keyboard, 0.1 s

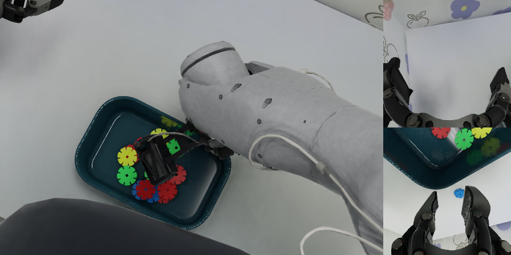R 31 928 159, -3 100 -7, -44 5 90, 38. L -236 794 380, 48 58 66, 80 3 -60, 121. Camera 1037, 0 98 18, 100 0 0

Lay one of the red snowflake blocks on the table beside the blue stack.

R> a15 f13 s10 j1 x1
